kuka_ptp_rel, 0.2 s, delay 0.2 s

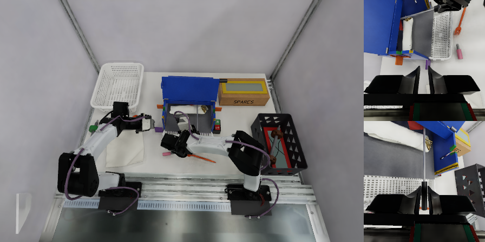R joints 67 108 73 -50 63 51, 257 -57 105, 84 -30 -45, -6 -88 48, 17. L joints -7 74 45 -25 52 76, 290 162 137, 27 -83 -48, -91 -6 -41, 20. Camera -171 2 960, 51 2 -86, 3 -100 0

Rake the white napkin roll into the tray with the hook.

R: PTP_REL {A1 -0.72, A2 1.41, A3 1.13, A4 -0.10, A5 0.59, A6 -2.02}
R: GRIP(0.0)
